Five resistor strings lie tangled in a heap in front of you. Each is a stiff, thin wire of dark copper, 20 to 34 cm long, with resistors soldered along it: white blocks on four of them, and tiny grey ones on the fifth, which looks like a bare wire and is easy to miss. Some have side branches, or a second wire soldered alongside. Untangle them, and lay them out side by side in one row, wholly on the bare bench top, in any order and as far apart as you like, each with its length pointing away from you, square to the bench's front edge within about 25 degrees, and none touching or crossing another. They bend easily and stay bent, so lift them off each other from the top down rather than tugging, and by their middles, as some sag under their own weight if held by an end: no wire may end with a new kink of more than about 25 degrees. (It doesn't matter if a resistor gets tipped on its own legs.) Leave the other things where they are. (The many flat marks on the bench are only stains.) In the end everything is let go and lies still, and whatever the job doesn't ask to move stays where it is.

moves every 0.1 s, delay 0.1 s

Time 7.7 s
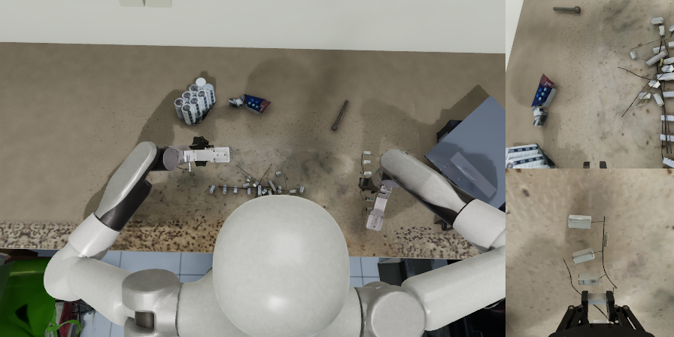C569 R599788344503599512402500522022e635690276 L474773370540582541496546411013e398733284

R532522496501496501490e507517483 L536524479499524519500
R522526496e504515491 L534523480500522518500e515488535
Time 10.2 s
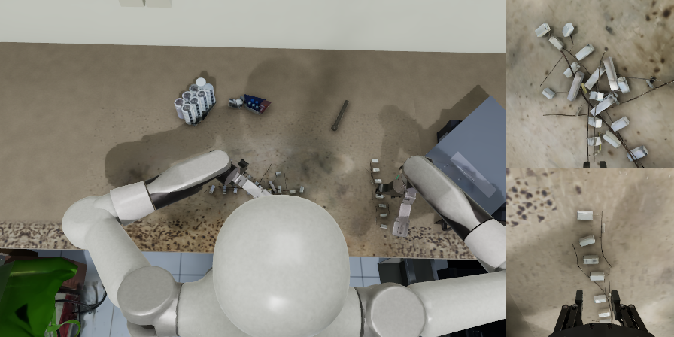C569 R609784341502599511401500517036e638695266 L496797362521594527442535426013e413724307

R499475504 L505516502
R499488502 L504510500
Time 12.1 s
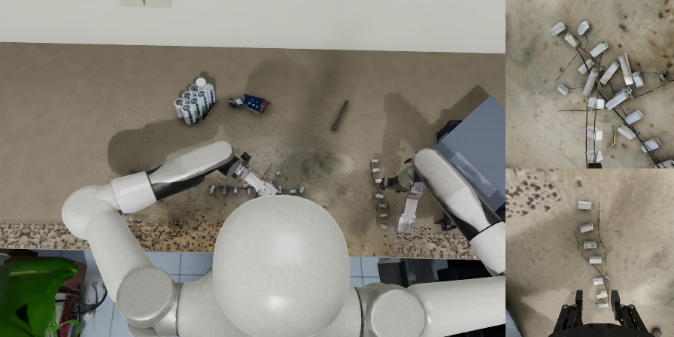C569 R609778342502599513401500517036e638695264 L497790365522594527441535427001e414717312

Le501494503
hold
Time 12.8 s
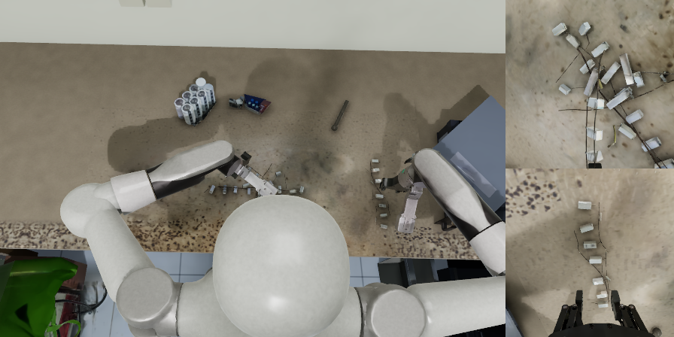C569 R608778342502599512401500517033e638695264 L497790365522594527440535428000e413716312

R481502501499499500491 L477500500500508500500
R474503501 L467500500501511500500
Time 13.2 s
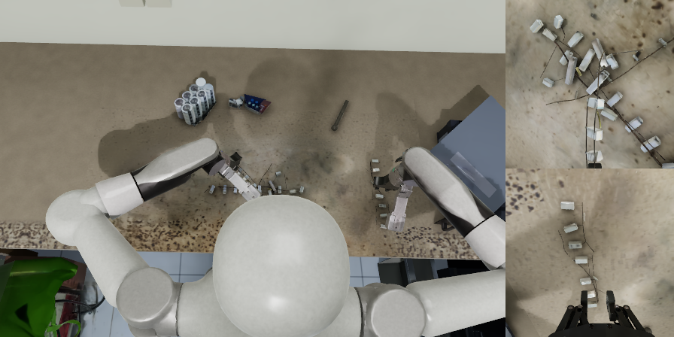C569 R599778343501599512401499516024e637693271 L486790364527593523429536440000e404712305

R447507501498496499500 L438500501501519499500
R442507501497496499500 L432501500501520499500
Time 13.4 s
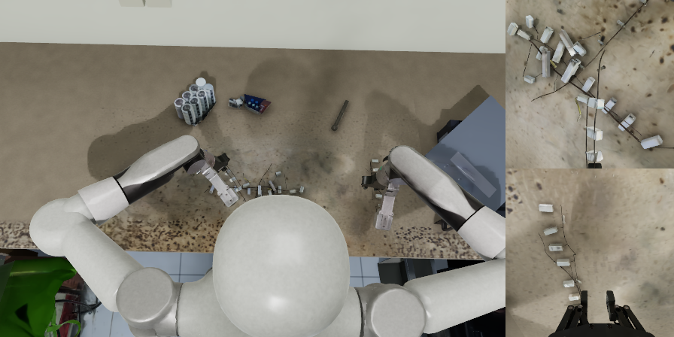C569 R588779344501599511401499515024e634691278 L475790364532593519421537452000e398710299

R436508501497495499500 L430500501501519499500
R433507502497495499500 L431500500500520499500
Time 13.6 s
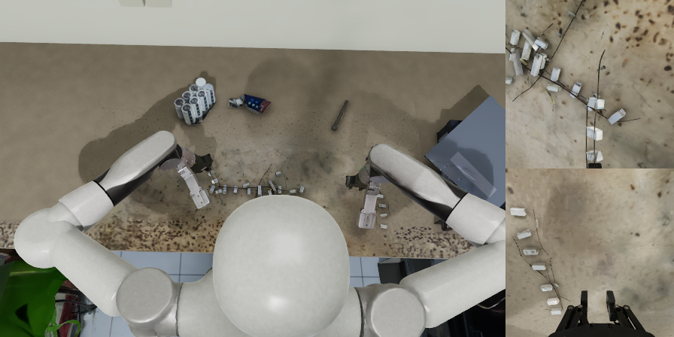C569 R576781345501600509401500513024e629689288 L461790364536592514415539465000e393707294

R429508502497495499500 L436503501500519499500
R428508503497495499500 L441506501500517499500
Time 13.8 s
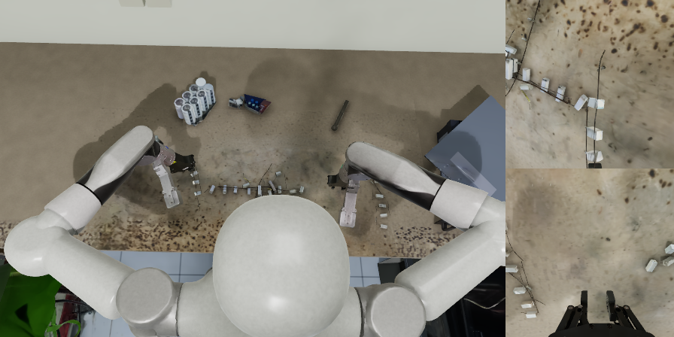C569 R562782346501600507401500511024e622688298 L448790364538592509410539479000e392706291

R429508502497495499500 L452512500500514499500
R430508502497495500500 L459518500499511499500
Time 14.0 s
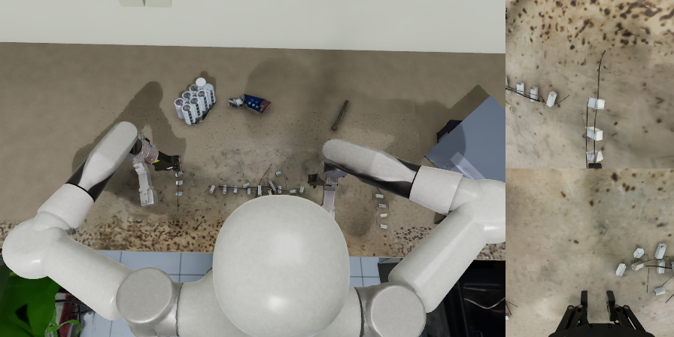C569 R548783347501600505400501508024e612688308 L438792364539592505409540490000e391707291

R433508502498495500500e440495535 L474521499499508499500
R437507502498496499500e439493529 L486520499499505499500
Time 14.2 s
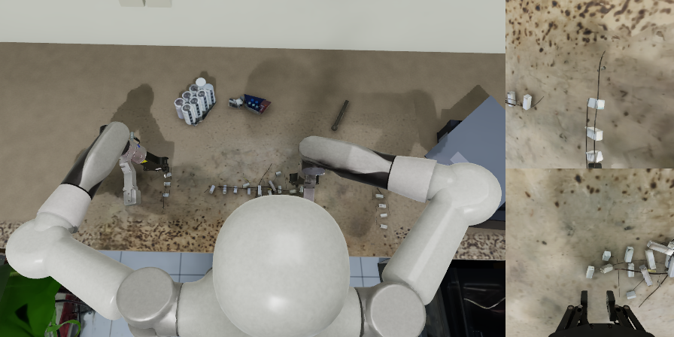C569 R534784347500600503400500505024e601688315 L431796364540592502408540496000e392709292

R446505503499496498500 L496517499
R451505502499497499500 L500513500
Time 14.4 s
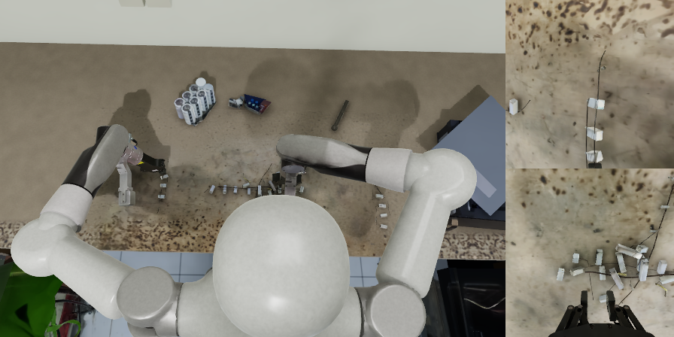C569 R523785348502600502400501503024e590687320 L429800364540592501408540498000e393711292

R459506500 L502508500e502494506
R465505500499498500500e462497506 L501505499e501490505
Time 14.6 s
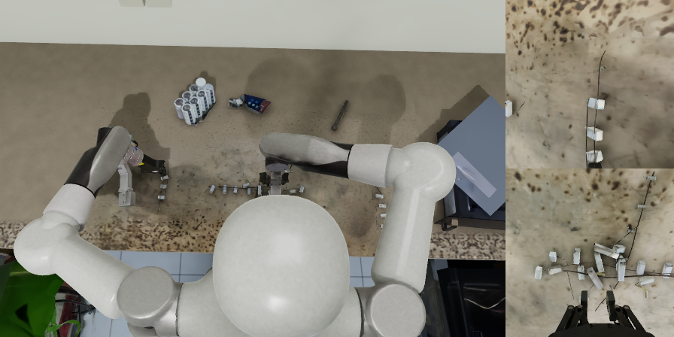C569 R515786349502600501400502502024e582688322 L430802364541591500409541497000e394710293

R477504500e471492503 L499501501500500501514
R487501502 L500500501500500500513
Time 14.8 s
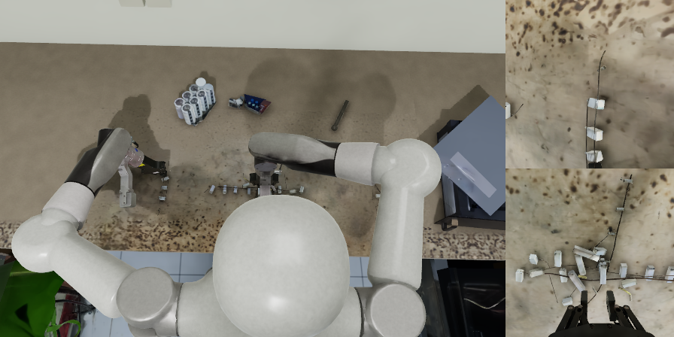C569 R509786348501600500400501501024e577687323 L430802364540591500409540497003e394709294

R495501501 L501500501500500500510
R498501500
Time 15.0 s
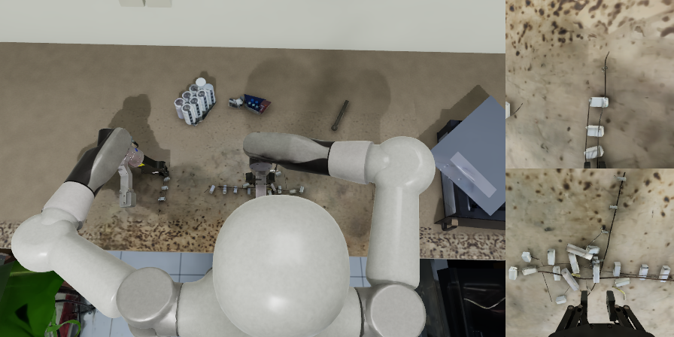C569 R508786349501600501400501500024e574687323 L430802364541591501409541497012e394709294

hold
hold
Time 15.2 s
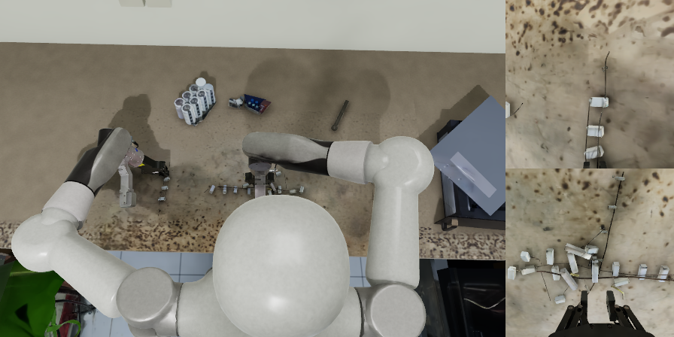C569 R508786349501600501400501500024e574687323 L430802364540591500409540497012e394709294

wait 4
R501505500 L497493500
R501508500 L494486500
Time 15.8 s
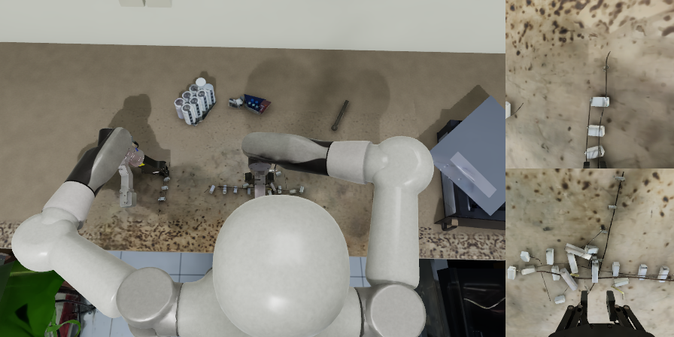C569 R508787349502600501400502500024e574687323 L430801364540591500409540497012e394709294

R501516500 L492472500
R500521500 L491462500
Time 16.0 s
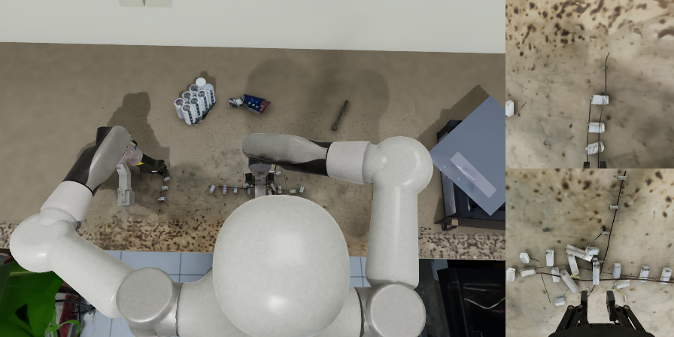C569 R508789349501600501400501500024e574688324 L428797364540592500409540497012e393706293

R501525499 L494457502e493464496
R500525499 L495457501
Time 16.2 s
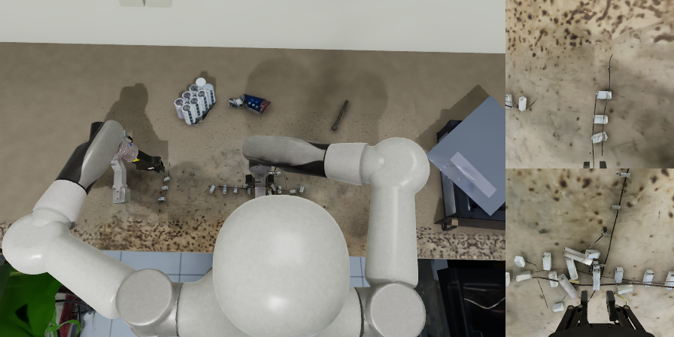C569 R508794349501600501400501500024e573691324 L428789364541591500409541497012e392700293

R500520498 L497465502
R500516498 L497475501
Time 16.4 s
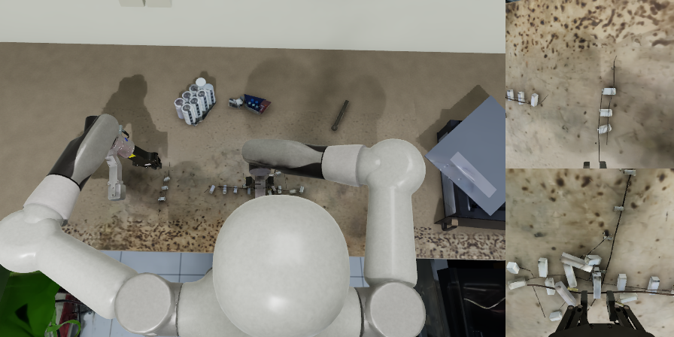C569 R508798349502600501400502500024e572693324 L427781364541591500409541497012e391694293

R500510500 L498489499
R500507500 L499496500
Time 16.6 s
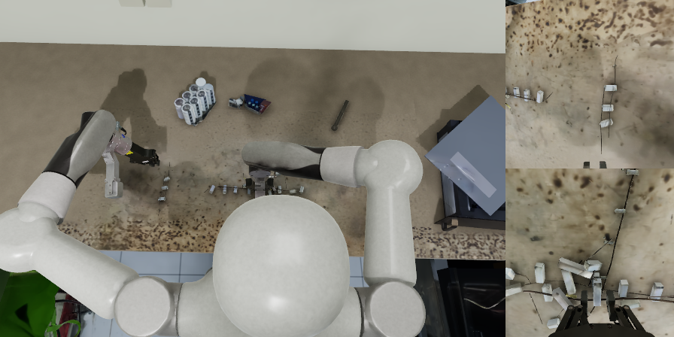C569 R509801349502600501400502500024e571694324 L427778364540592501409540497012e391691292

R500504500499499500476
R500503499499499500476 Le502491502
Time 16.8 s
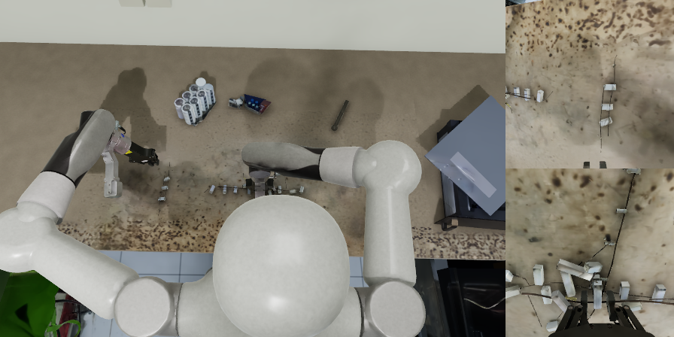C569 R509801349502600500400502500014e571695324 L427778364540592501408540497012e391690292

R500502500500500500486 Le503489503
R500502499500500500491
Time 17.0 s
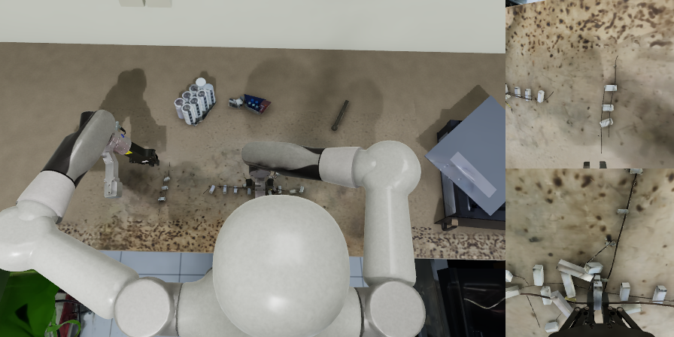C569 R509801349502600500400502500009e571695324 L427778364540592500408540497012e392689293

R500500499500500500491
R500498499500500500491
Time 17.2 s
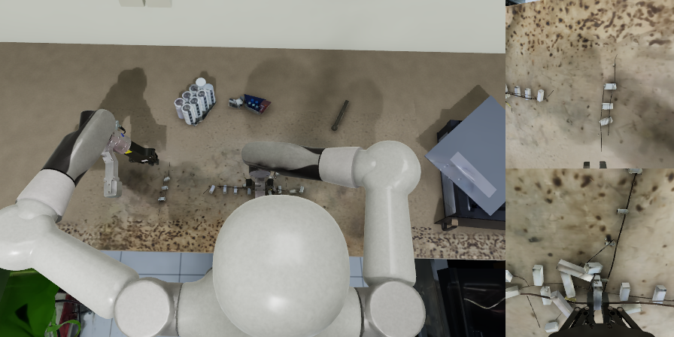C569 R509801349502600500400502500009e571695324 L427778364540591501409540497012e392689293

R500494500
R500489500 Le502491502
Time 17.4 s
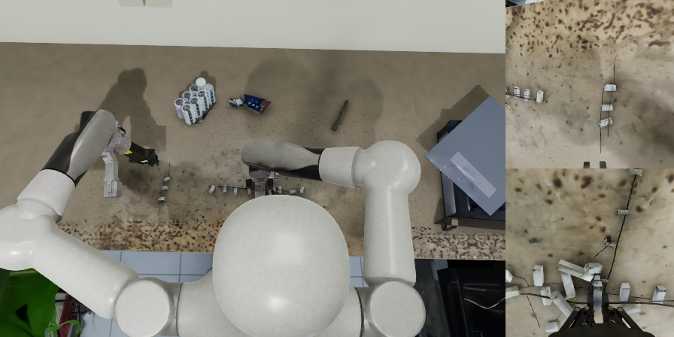C569 R509801348502600500400502500009e571695324 L427778364540592500409540497012e392688293

R499484501 Le502492502
R499480501
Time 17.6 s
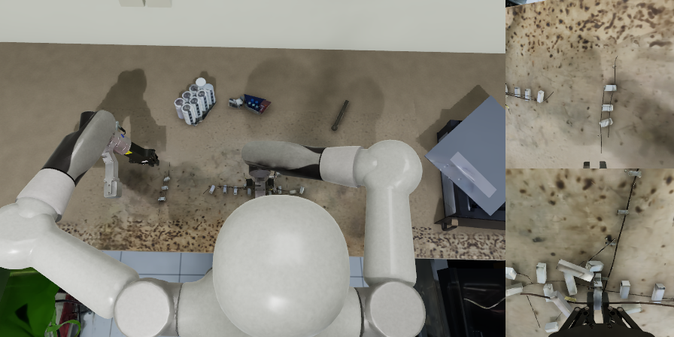C569 R509798348502600500400502500009e572693324 L427778364540592500409540497012e392687293

R499480502
R499481502
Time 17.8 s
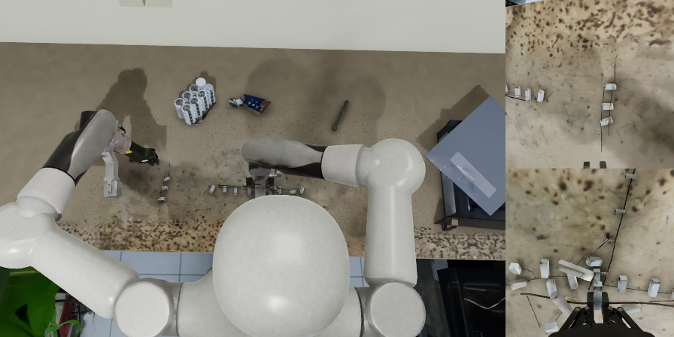C569 R509795348502600500400502500009e572691324 L427778364540591501409540497012e392687294

R499485501
R499489501
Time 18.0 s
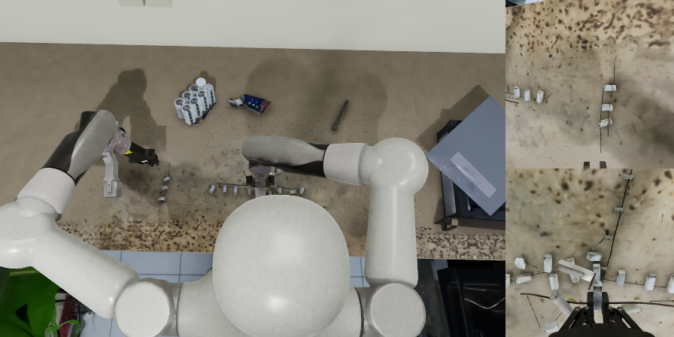C569 R509792349502600500400502500009e573690324 L427778364540592500408540497012e392687294

R499494501
R499497501
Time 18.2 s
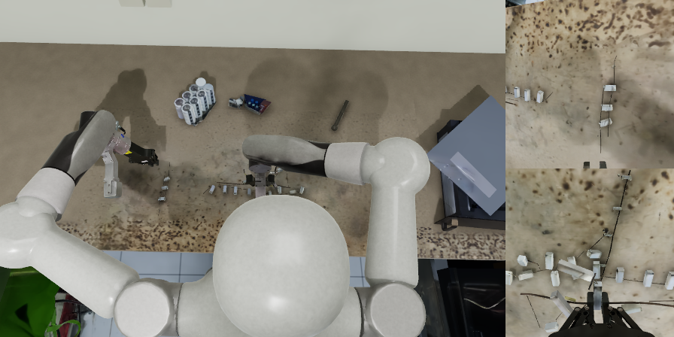C569 R509791349502600500400502500009e573689324 L427778364540592500409540497012e392687294

hold
hold
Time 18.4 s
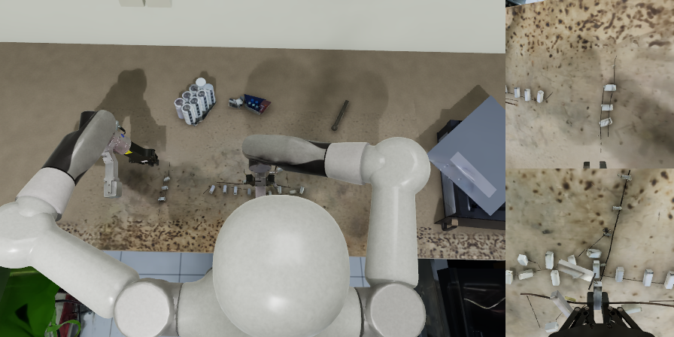C569 R509790349502600500400502500009e574689324 L427778364540591500409540497012e393687294

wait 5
R503500499500503500491
R507500499500505500491
R516500499501512500491
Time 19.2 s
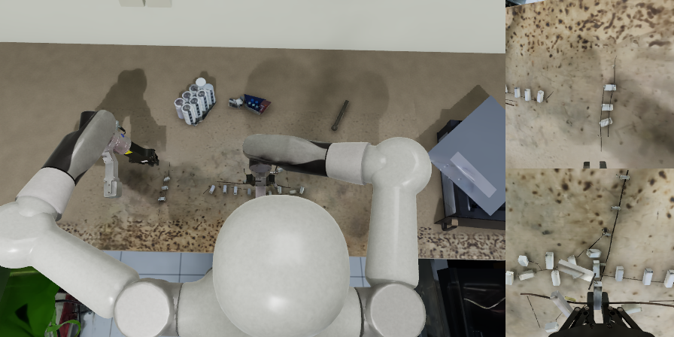C569 R510790348502600500400502503009e575688323 L427778364540591500409540497012e393687294

R523500499502517500491
R533500497502523499491e524488494
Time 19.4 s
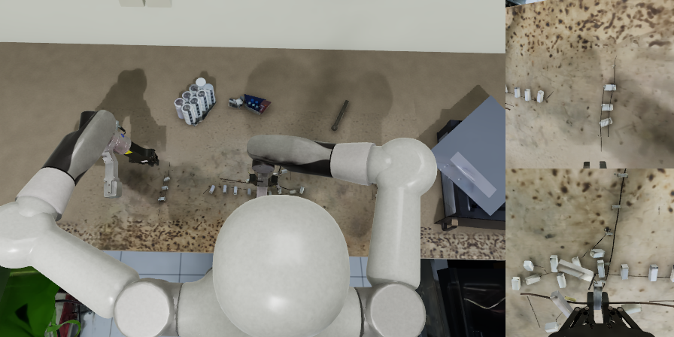C569 R514790348501600501401501516009e579687323 L427778364540591500409540497012e393687294

R539501496502527499491e527487493
R546500498502531498491
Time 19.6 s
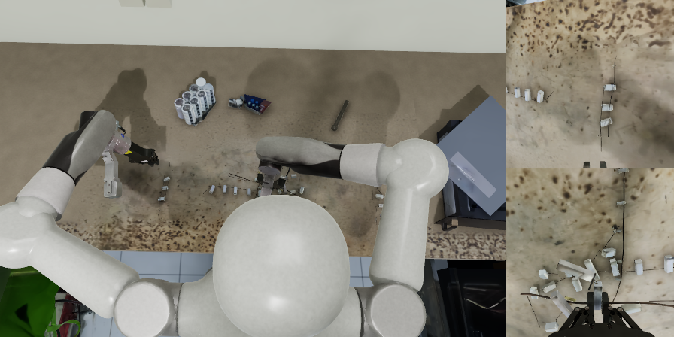C569 R521790347502600502406501535009e584685321 L427778364540591500409540497013e393687294

R549500496502535498491
R551500495502537497491
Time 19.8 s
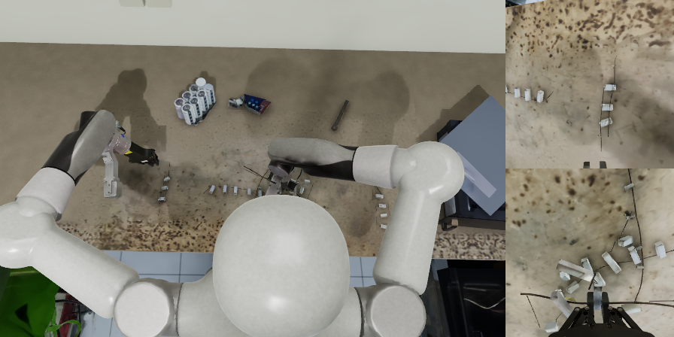C569 R530790346504600503418502557009e591684319 L427778364540591500409540497012e393687294

R552501495502537497491
R551501495501536498491
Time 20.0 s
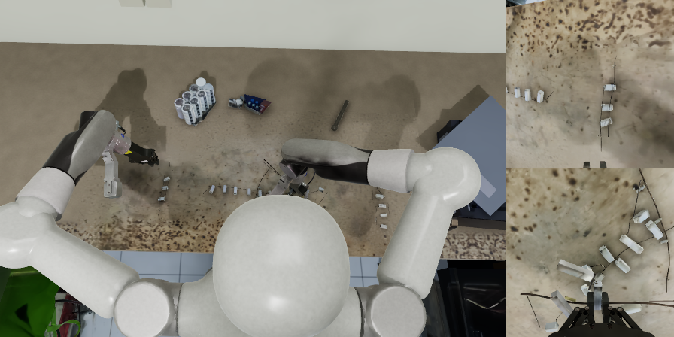C569 R541790345507600503436503577009e599684316 L427778364540591500409540497012e393687294

R550501495501536498491
R546504496501533497491
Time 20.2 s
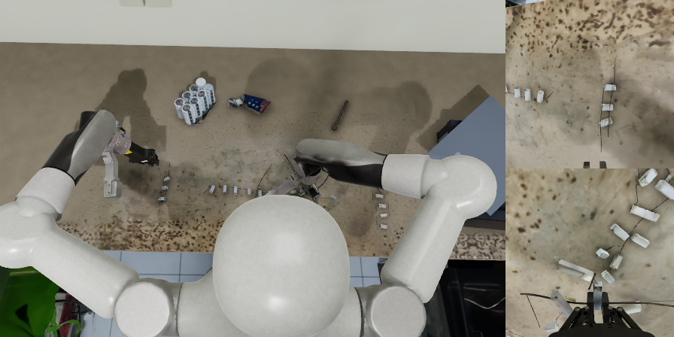C569 R551790344509600501459503591009e605685312 L427778364540591500409540497013e393687294

R542508495500530497491
R535516494499525498491
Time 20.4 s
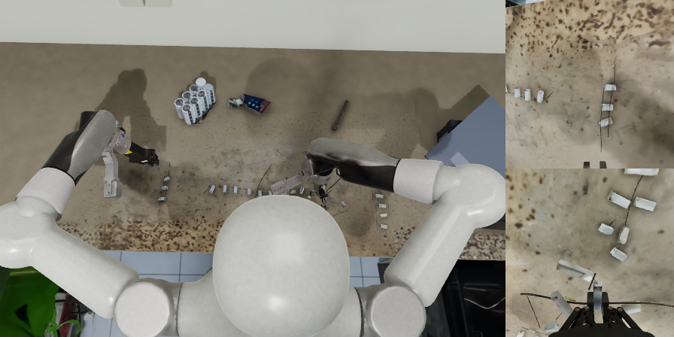C569 R559791344511599500479503598009e611687309 L427778364540591500409540497012e393687294

R529521495500521499491
R519522496500514499491 L505501499500501501509
